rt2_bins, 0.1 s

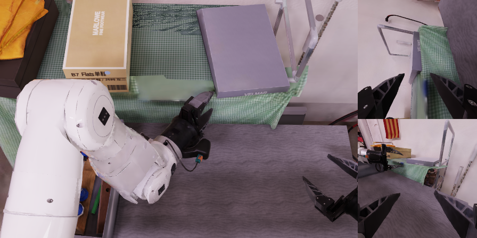R 321 -323 -3, 75 58 -31, 61 -79 0, 88. L 485 -63 22, 79 -59 -18, -23 -2 -97, 69. Camera 24 3 876, 44 0 -90, 1 -100 0

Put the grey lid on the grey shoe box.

0 128 128 128 128 128 128 0 130 122 127 128 128 127 53
